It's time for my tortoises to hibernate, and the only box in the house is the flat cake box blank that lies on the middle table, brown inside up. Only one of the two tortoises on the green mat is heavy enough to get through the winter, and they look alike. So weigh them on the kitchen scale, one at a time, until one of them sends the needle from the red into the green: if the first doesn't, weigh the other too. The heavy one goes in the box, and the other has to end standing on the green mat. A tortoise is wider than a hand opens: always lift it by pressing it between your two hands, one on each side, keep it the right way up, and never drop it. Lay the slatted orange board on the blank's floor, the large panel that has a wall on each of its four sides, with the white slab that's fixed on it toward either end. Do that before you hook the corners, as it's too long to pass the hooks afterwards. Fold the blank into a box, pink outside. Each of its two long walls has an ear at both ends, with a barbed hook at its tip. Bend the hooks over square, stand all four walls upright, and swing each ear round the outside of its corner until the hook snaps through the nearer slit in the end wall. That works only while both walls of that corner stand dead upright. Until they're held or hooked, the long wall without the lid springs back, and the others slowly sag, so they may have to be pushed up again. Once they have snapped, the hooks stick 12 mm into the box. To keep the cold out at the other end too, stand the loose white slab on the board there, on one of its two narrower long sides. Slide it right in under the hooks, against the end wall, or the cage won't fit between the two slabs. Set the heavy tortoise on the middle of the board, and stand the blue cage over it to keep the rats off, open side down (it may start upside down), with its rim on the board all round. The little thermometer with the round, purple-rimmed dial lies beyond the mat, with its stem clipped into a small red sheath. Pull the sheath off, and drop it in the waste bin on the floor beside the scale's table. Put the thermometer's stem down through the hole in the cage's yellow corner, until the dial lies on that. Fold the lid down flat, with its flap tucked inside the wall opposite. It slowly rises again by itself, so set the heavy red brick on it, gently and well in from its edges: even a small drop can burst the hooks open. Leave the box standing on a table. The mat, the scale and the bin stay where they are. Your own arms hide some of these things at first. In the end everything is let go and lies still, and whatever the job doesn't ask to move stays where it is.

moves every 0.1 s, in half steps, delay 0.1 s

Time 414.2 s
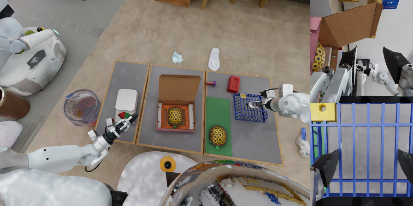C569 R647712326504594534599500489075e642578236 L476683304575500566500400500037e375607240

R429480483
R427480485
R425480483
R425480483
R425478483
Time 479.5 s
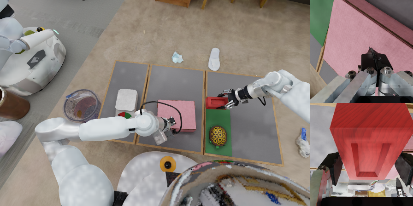C569 R587699324448585502496500400062e643593244 L527708298553582522425558468000e398644269

L452452534
L447452538
L466464529
L466464527
L461462524
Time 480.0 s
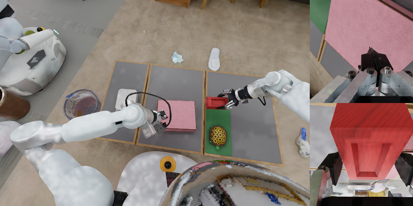C569 R587699324448585502496500400062e643593244 L516699304553582522425558468000e389634263

L458460533
L470466527
L479474521
L483478519
L484480517
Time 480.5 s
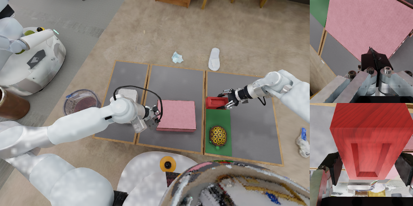C569 R587699324448585502496500400062e643593244 L507693308553582522425558468000e384627258

L486480516
L490482516
L492482513
L492482513
L492484513
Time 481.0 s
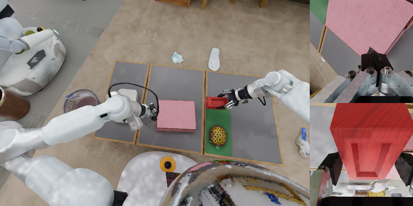C569 R587699324448585502496500400062e643593244 L504691309553582522425558468000e382624255

L494486513
L498488510
L501490508
L503490506
L503490506
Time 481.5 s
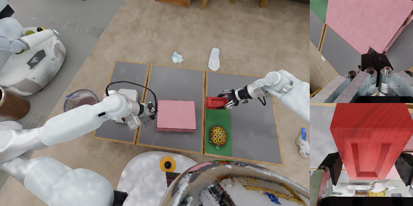C569 R587699324448585502496500400062e643593244 L502690311553582523425558468000e381623254

L503494504
L502496502
hold
hold
hold
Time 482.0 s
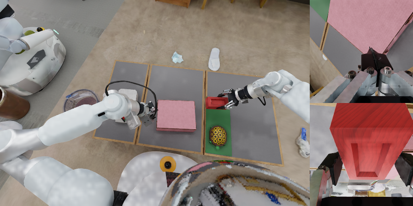C569 R587699324448585502496500400062e643593244 L502689311554581524425559468000e381623254

hold
R488500498
R475502496
R450502491
R432500490
R442498489
R444498488
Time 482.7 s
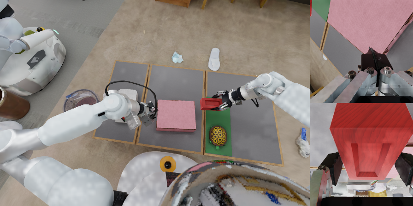C569 R577699322448585502495499400062e642593245 L502689311554581524425559468000e381623254

R438502491
R421500488
R419500484
R423502483
R422504481
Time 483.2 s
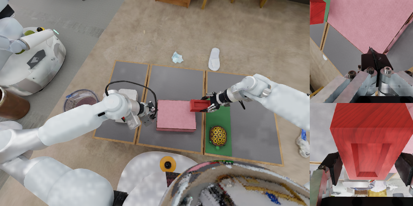C569 R561700320448585503495500400062e640592249 L502689311554581524425559468000e381623254

R423504483e487514524
R422504481e486516526
R427502485
R452502487
R460502492
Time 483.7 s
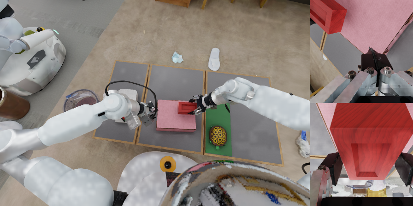C569 R544701316448585502495500400062e637594255 L502689311554581524425559468000e381623254

R463502494
R460500492
R468502491
R475502496
R479500495
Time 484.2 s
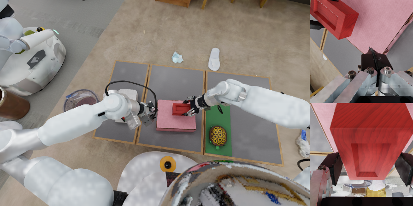C569 R536701315448585502495500400062e634595258 L502689311554581524425559468000e381623254

R481500497
R483500496
R483502496
R483500496
R490500498
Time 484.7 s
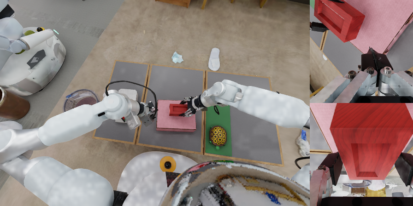C569 R532701314448585502495500400062e633595260 L502689311554581524425559468000e381623254

R494500499
hold
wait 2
R496512501
R494522499
R493534497
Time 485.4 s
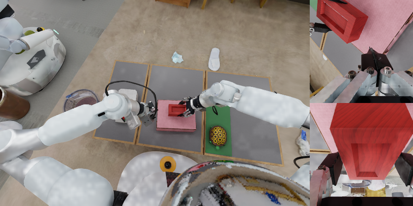C569 R531702314448585502495500400062e632596261 L502689311554581524425559468000e381623254

R495540495
R497534494
R499522496
R500516500
R502516500
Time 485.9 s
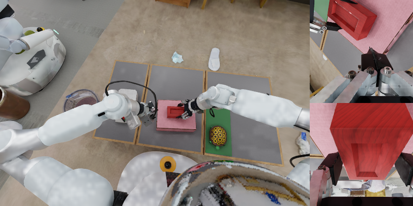C569 R530709313448585502495500400062e631599263 L502689311554581524425559468000e381623254

R502514500
R502514500
R500510500
R502506500
R502506500500500500515
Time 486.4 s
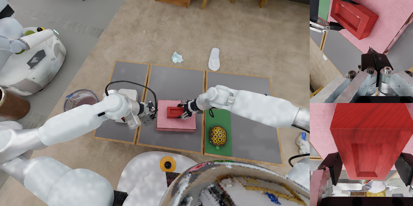C569 R530711313448585502495500400062e631600264 L502689311554581524425559468000e381623254

R502506498500500500515
R502506498500500498513
R505508495498500498506
R503506495
R504506497
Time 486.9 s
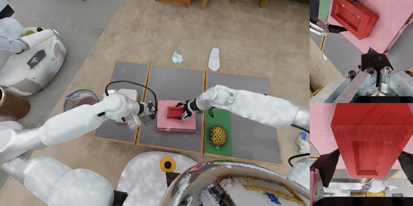C569 R529711313447585502496500400076e631600264 L502689311554581524425559468000e381623254

R502504500
hold
R500500500500500500510
R500500498500500500510
R500500500500500500508
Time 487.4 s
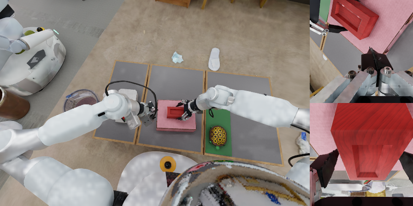C569 R530712313447585502495500400081e630601264 L502689311554581524425559468000e381623254

hold
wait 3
R500494500
R500488500
R502454500
R504424501
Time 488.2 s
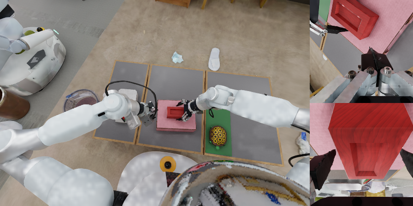C569 R530710313448585501496499400086e631599263 L502689311554581524425559468000e381623254

R513398508
R523388507
R526404508
R522422509e521478464
R513458504e513492480
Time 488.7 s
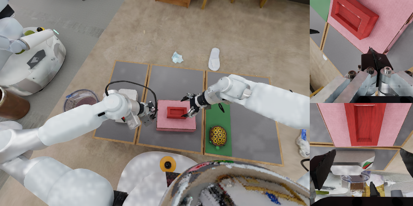C569 R534690312448585501496499400086e635590256 L502689311554581524425559468000e381623254

R503482506
hold
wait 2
L494498501500500500514
L490494502500500500511
L482488503500500500534
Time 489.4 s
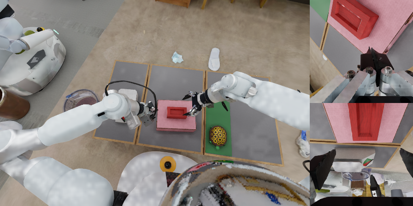C569 R535685313447585502495499400086e637589254 L502689311554581524425559468005e381622253

L477484506500500500527
L475482506502500500540
L473482506502500500530
L479486505500500500532
L485490506500498500520
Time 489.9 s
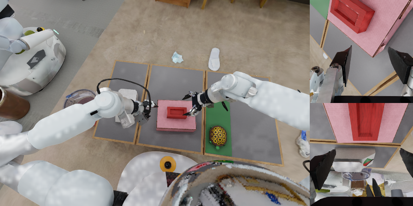C569 R535685313447585502495499400086e637589254 L497685312554581523425559469055e378618249

L490494503500498500511
L496498501
hold
hold
hold
